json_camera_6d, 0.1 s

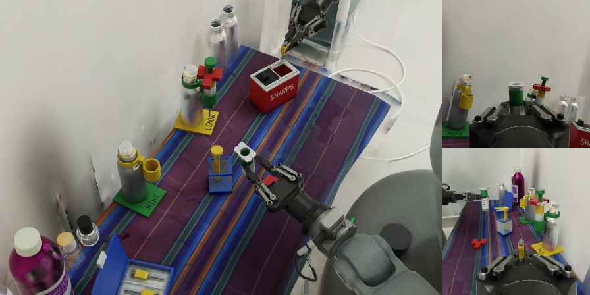R 150 -231 1355, -58 79 -19, -78 -49 39, 10. L 50 25 1135, -68 -59 44, 72 -65 23, 25. Camera 1068, 0 -62 -78
{"right": {"position": [0.150, -0.231, 1.355], "rotation": [-0.211, -0.376, -0.902, -0.783, -0.487, 0.386], "gripper": 0.010}, "left": {"position": [0.050, 0.025, 1.135], "rotation": [-0.150, -0.471, -0.869, 0.720, -0.654, 0.231], "gripper": 0.025}}

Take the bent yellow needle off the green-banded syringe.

{"right": {"position": [0.149, -0.232, 1.356], "rotation": [-0.210, -0.378, -0.902, -0.783, -0.487, 0.387], "gripper": 0.000}, "left": {"position": [0.050, 0.025, 1.135], "rotation": [-0.149, -0.471, -0.870, 0.720, -0.654, 0.231], "gripper": 0.000}}
